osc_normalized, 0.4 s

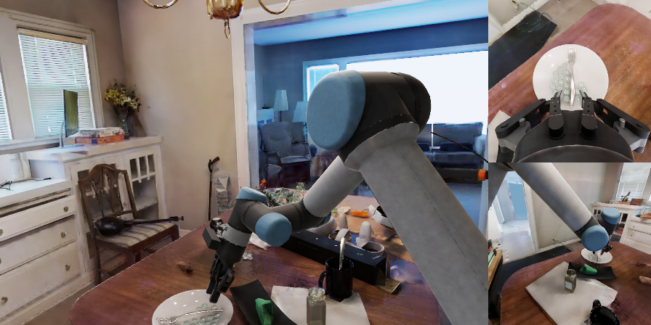R 714 -44 82, 24 36 -90, 82 -57 -1, 36. Camera 134 533 595, 61 -77 -18, -79 -61 -3

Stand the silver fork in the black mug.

[0.037, 0.040, -0.112, 0.000, -0.002, -0.019, 0.14]
